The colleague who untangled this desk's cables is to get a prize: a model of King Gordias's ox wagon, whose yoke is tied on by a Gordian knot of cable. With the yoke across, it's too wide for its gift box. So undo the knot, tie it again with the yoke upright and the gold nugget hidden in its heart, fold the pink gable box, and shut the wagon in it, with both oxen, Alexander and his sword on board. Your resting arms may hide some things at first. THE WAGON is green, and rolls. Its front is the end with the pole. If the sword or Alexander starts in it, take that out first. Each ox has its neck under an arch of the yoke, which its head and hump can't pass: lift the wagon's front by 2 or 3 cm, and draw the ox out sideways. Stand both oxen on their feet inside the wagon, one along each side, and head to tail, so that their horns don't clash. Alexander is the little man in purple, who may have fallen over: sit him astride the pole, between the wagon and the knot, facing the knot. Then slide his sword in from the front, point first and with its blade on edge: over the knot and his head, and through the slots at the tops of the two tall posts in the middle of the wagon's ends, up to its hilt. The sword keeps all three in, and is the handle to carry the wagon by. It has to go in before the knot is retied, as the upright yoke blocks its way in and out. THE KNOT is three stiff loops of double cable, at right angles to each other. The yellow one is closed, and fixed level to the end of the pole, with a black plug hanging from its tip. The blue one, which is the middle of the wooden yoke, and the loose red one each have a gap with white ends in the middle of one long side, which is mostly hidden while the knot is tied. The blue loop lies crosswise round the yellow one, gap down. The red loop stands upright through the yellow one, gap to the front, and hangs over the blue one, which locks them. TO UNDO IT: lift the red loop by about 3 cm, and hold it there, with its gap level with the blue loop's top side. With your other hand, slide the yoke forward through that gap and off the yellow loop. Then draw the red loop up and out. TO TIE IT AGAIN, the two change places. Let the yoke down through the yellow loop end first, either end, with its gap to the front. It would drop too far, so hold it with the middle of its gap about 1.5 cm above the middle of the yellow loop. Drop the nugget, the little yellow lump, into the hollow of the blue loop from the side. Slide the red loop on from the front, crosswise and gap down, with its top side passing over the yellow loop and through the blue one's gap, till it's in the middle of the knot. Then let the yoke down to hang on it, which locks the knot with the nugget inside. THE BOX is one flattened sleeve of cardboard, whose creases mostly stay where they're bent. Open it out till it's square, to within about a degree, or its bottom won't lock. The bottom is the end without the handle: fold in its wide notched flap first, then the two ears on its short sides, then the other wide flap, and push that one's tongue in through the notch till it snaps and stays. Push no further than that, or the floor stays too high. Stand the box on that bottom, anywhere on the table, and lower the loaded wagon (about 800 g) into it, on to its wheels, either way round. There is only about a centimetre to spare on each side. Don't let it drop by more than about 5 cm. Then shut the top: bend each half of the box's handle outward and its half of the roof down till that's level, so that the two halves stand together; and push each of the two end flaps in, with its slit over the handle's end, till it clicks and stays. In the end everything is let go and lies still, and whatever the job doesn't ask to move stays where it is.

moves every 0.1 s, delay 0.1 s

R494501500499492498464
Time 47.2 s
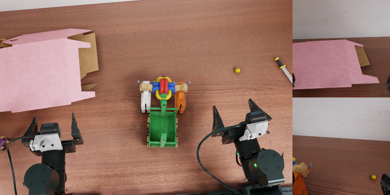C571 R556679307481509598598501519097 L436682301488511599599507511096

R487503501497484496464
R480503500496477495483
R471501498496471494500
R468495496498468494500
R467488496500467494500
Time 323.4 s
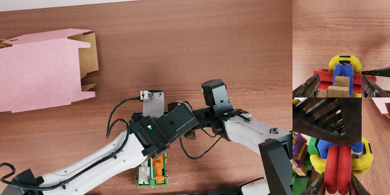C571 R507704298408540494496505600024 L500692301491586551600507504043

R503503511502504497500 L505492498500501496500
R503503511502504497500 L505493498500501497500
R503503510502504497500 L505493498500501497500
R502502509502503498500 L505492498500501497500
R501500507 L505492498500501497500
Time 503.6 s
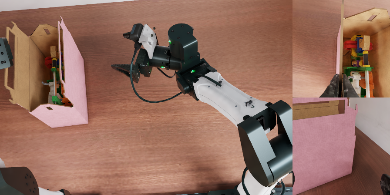C571 R479668343406521528529502596096 L412658334501585553599490514002

R513494500500505501500 L525514504498499497498
R512493499501504501500 L523522503499499491498
R512492499501504501500 L521527503499499488498
R512492499501503501500 L513523502498500491498
R512492499501503501500 L508522501498500493498
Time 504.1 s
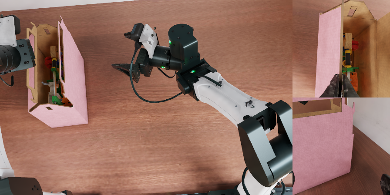C571 R479669344407522529531503595096 L423662336505584554598485513002

R512492499501503501500 L505523501498500494498
R512492499501503501500 L504525501498500494498
R512492499501503501500 L503520500498500496498
R509493499501503501500 L501518500497500498498
R505497499 L500517500
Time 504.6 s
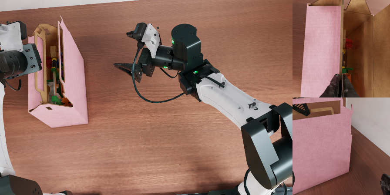C571 R481667343407521531532502595096 L425668336512583555597478513002

R503501500 L499518500
R502502500 L499519499
R502501500 L498518499
L498517499
L497514499
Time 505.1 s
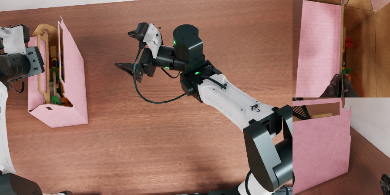C571 R482667343407521532533502594096 L426671336513583555596476513002

L497511499
L497510499
L497510499497500501498
L497510499
L497509499497500501498
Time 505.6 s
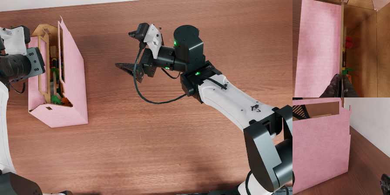C571 R482667343408521532533502594096 L426672336513583555596476513002

L497509499497500501498
L497509499497499501498
L497509499497499501498
L497509499497499501498
L497509499497500501498
L497509499497500501498
L497509499
L497509499
L498506499498500501498
L499502500499500500498
L500500500500500500498
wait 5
L499501500500500500514
L499501500500500500508
hold
hold
hold
hold
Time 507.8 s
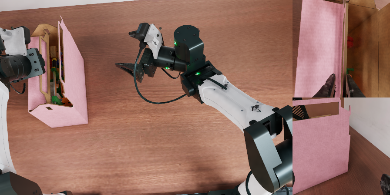C571 R482667343408521532534502594096 L426672336513583555596476514010

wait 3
L501480500
L501461500
L499441504502500501534
L498436508504500502534
L511454508501500506516
L523471508499500511500
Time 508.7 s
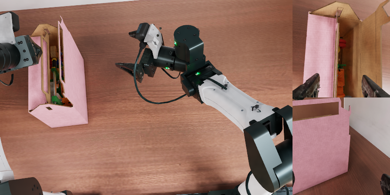C571 R482667343408521532534502594096 L427655335512583555596477514043

L522487506498499510500
L517495505497497511500
L514500503497495511500
L515499504498496511500
L513499503498496510500
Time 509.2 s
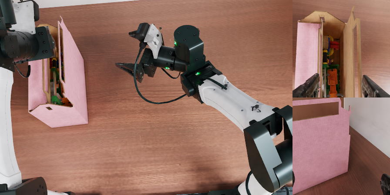C571 R482667343408521532534502594096 L438650337503584554599490510043

L506498503499495508500
L504500503499495507500
L502502503499496506500
L503503503499497505500
L504505503499497505500
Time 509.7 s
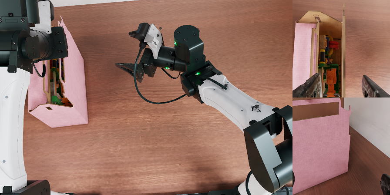C571 R482667343408521532534502594096 L442650337495585553599499511043

L505507503498497504500
L505509502498498504500
L502509502498498503500
L500508502498498503500
L499505502499498502500
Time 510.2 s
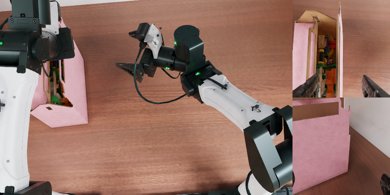C571 R482667343408521532534502594096 L445651337492585553599502512043

L499505502
L500505501
L500504501
L500503501
L500503501
L500503501
L500503501
L500503501
L500503501
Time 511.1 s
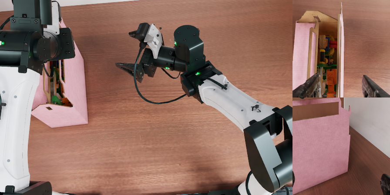C571 R482667343408521532534502594096 L444651337490584553599504513043

L500503501
L500503501
L500503501
L500508501499499499486
L499511501499500497486
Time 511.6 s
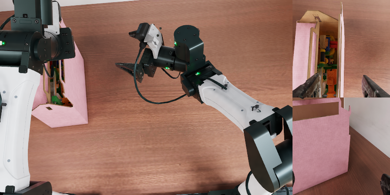C571 R482667343408521532534502594096 L444652337490584553599504513037

L499513500499500497493
L500506499499500497500
L499503498500500496500
L499503499501500495500
L498505499501500495500
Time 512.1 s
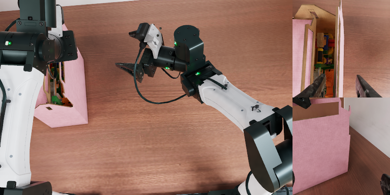C571 R482667343408521532534502594096 L445657338490586551599503513030

L498504497501500495500
L498499497502500496500
L499495496502500496500
L499491497503501497500
L499491497503500497500
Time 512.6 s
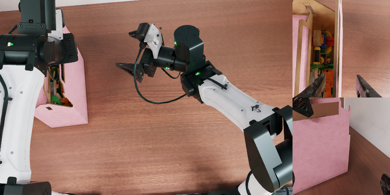C571 R482667343408521532534502594096 L444660338493587550599501513030

L499491497503500498500
L499492497502500498500
L499492497502500498500
L499492497502500498500
L499492497502500498500
L499492497502500498500
L499492497502500498500
L499494498
L499497499
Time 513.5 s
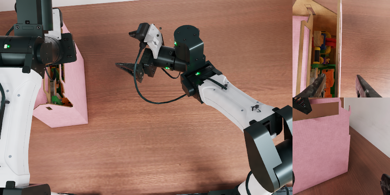C571 R482667343408521532534502594096 L444659338494586551599499513030

hold
hold
hold
L500499500500500500470
L500499500500500500470
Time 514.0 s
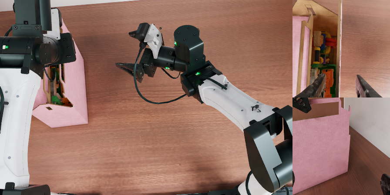C571 R482667343408521532534502594096 L444658338495586551599498514009

L500499500500500500491
hold
hold
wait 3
L489503498500500505498
L477507497499500510498
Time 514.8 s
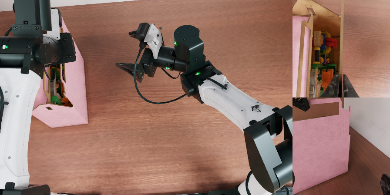C571 R482667343408521532534502594096 L444658338495586551599498513002

L470515495498500514498
L467523495497500517498
L476522496497500514498
L483526497496500512498
L488527498496501511498
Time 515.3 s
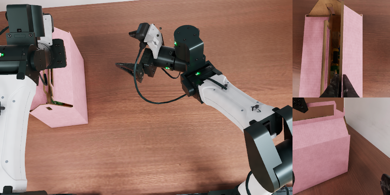C571 R482667343408521532534502594096 L434663336483584552598512514002

L490527498496500510498
L493523499497500507498
L496521499497500504498
L498520499497501503498
L499520500497501502498
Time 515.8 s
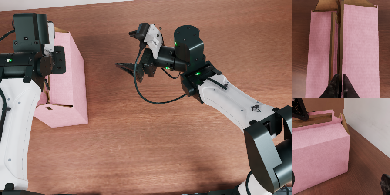C571 R482667343408521532534502594096 L432668336476583551597520513002

L500520500
L500519500
L500520500
L500518499
L501515499
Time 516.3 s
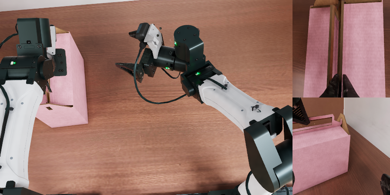C571 R482667343408521532534502594096 L431672336475583550597521513002

L501513499
L501512499
L501512499
L501511499
L501511499
L501511500
L501511500
L501511499
L501511499
L501511500
L501511500
L501511500
L502513500
L502514500
L502513499
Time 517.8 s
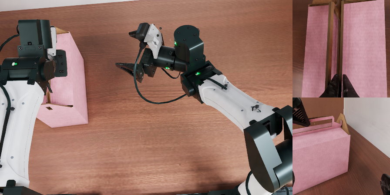C571 R482667343408521532534502594096 L431673336475583550597522514002

L502511499
L502510499
L502509499
L502509499
L502509499
L502509499
L502509499
L502508499
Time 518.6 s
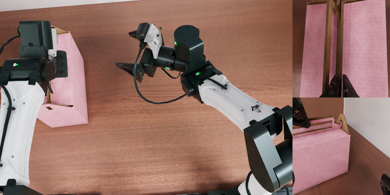C571 R482667343408521532534502594096 L431674336475583550597522514002

L502506499
L501506499
L501505499
L500505499
L500505499
L500505499
L501505499
L501505499
L500505499
L500505499
L500505499
L500503500
L500501500500500500498
L500500500
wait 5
L500500500500500500514
L500500500500500500508
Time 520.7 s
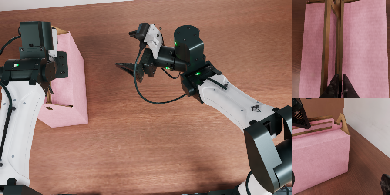C571 R482667343408521532534502594096 L431675336475583550597521513005

hold
L499497502
L499497502
L500496502
L500496502
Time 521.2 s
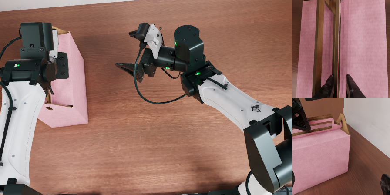C571 R482667343408521532534502594096 L431675335476583549597521513010

L499497502
L499497502
L499483502
L499470502
L497458510505500496500
L495451519509500492500
L491458528510501486507
L489466535511501483507
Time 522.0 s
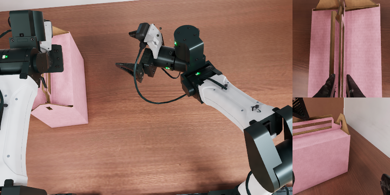C571 R482667343408521532534502594096 L429665338480584550598515514013

L492477541509502486500
L497484544507503491500
L499487543505503495500
L496488542505502497500
L494487543505500499500
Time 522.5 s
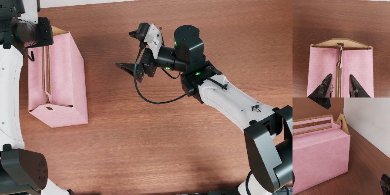C571 R482667343408521532534502594096 L427662354491583555599502513016

L492487542505500499500
L493493539504500500500
L493498533504500500500
L494500527503499500500
L495497519503499500500
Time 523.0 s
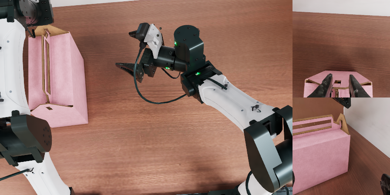C571 R482667343408521532534502594096 L425664370492582556599501512016

L496498512503499500500
L497499506
L497501505
L498505502501500500500
L498500501
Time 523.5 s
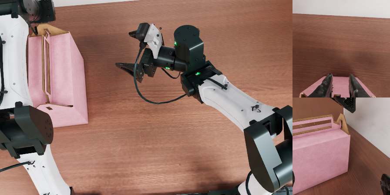C571 R482667343408521532534502594096 L425669373492583555599501512016

L498496502
L497497502502499500500
L498500501
L498497501
L498496501
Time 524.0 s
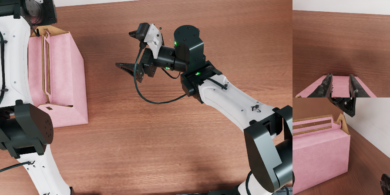C571 R482667343408521532534502594096 L425672373492584554599501512016

L497492502503499500500
L497490502504499500500
L497490502503499500500
L498490501503499500500
L498489501503499500500
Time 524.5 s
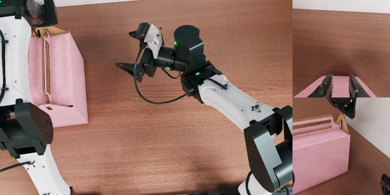C571 R482667343408521532534502594096 L425672373492584554599501512016

L498489501503499500500
L498489501503499500500
L498489501503499500500
L498489501503499500500
L498489501503499500500
L498489501503500500500
L498489501503500500500
R485501495500495499460 L498490501
R471503491500491499460 L498490501
R459503488500487498460 L499490501
R463504489500488499460 L499490501
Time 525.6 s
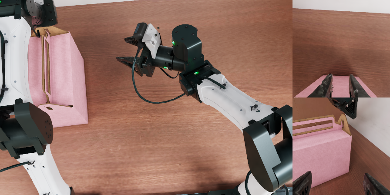C571 R478666342407522529530502595045 L425672373492584554599501513016

R462506488501487499460 L499490501
R459506487500486498475 L499490501
R451506484500484498493 L499490501
R462505485501487499500 L499490501
R463506486501487499500 L499490501
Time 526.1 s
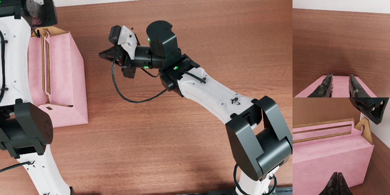C571 R464668338404524515516502599000 L425672373493584554599501513016

R460507486500486499500 L499490501
R452508483501484499500 L499490501
R463509484500487499500 L499490501
R467509487500490499500 L499490501
R467508490500492500500 L499490501
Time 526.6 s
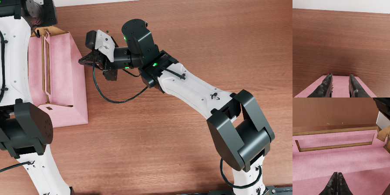C571 R452669335403525504504501600000 L424672373493584554599501513016

R472508492500494500500 L499491500
R473512490499495499500 L500493500
R474512493499497499500 L500495500
R474511495 L500498501
R479511496
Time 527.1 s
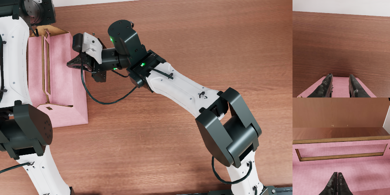C571 R443670332403524498498500600000 L424670373492583556599500513016

R481511497
R482510498
R481510498
R481511497
R482511497
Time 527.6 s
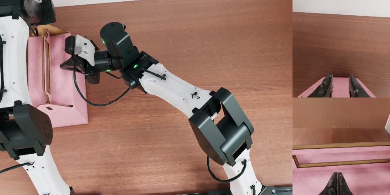C571 R439670332403524498498499600000 L424670373492582556599500513016

R482511497
R483511497
R486511497
R489511497
R490510497
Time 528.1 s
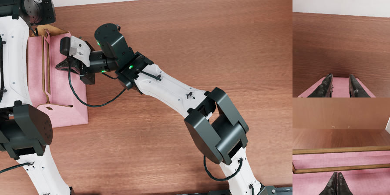C571 R437671332403524499498499600000 L424670373492582556599500513016

R490510497
R490510497
R490510497
R492509497
R496505499
hold
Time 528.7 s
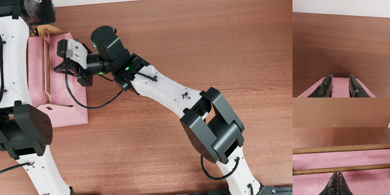C571 R435674331403526497498501600000 L424670373492582556599500513016

R499498501
hold
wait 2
R494500500
R488501499
R489502498
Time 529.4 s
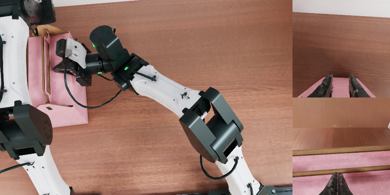C571 R434673331403525498498501600000 L424670373492582556599500513016

R489503497
R490502499
R490501500
R492502500
R495500500
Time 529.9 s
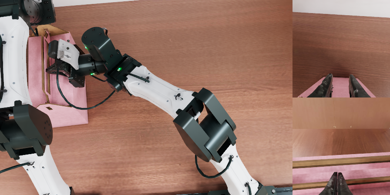C571 R429674331403525497498501600000 L424670373492582556599500513016

R498497500
R499494500
R500492500
R500493500
R500494499
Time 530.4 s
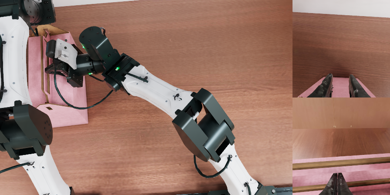C571 R428673331404526497498502600000 L424670373492582556599500513016

R500494499
R500495499
R500494499
R500494499
R500494499
R500494499
R500494499
R500495499
R500495499
R500495499
R500495499
R500495499
R500495499
R500495500
R500495500
R500495500
R501497500
R501497500
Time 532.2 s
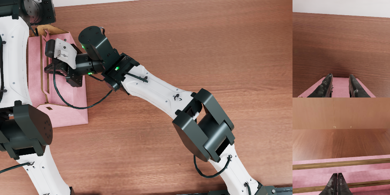C571 R428673331403526498498501600000 L424670373492582556599500513016

R501497500
R510498501
R520499503
R534497506500502500500
R545493508500503501500
R547488511501504502500
R548487511501505502540
R548491508501505502540
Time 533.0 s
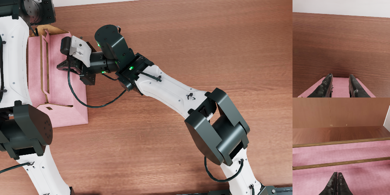C571 R441670333403525503504501600018 L424670373492582556599500513016

R547495507500505502540
R549498510499507502540 L501505494498500500500
R550500511499508502540 L502510489497500500500
R548502510498509501527 L503514485496500500500
R548502510498510501512 L504512481495500500500
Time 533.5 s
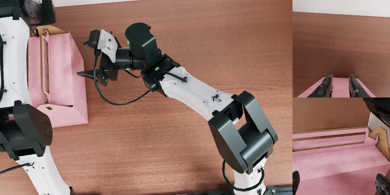C571 R458668338403522514514500599093 L424672372493583555599500513016

R549502510498511502500 L504506481497500500500
R549502511498511502500 L503504482
R545504511498511501500 L503506482
R539504510498510500500 L503508483497500500500
R533505508498508500500 L503509484497500500500
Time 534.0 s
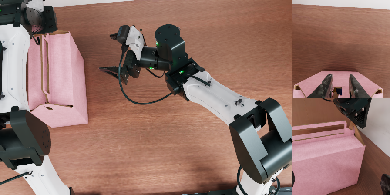C571 R473666341405519526526501597096 L425673368493583555599500513016

R526505506499506500500 L503508486497500500500
R524506504499506500500 L503509485497500500500
R522506503499505500500 L503509485
R522505503499505500500 L503510484497500500500
R521505504499505500500 L502511484496500500500
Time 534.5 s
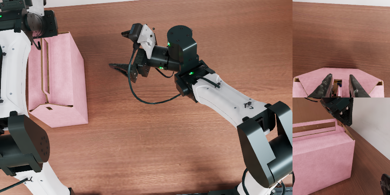C571 R478666343406518530531501595096 L425674366493583555599501513016

R517505502499504500500 L502508487496500500500
R514506501499503500500 L502505490497500500500
R512506500499503499500 L501502492
R512506500499503499500 L501502492
R511506500499503499500 L501501492
